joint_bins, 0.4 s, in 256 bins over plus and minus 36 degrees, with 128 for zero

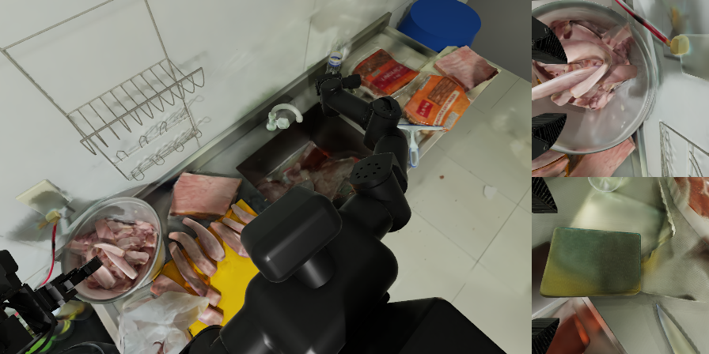R joints -45 -60 50 -57 -157 -32 -59, 457 -709 41, 13 -40 -91, -78 52 -34, 105. L joints 49 86 73 -108 125 77 18, 404 364 303, 45 -36 -82, -27 -93 26, 56. Camera 7 115 1033, 33 -31 -89, -69 -72 0

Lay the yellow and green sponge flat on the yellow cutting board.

124 141 125 161 125 148 145 254 128 128 128 128 128 128 128 139
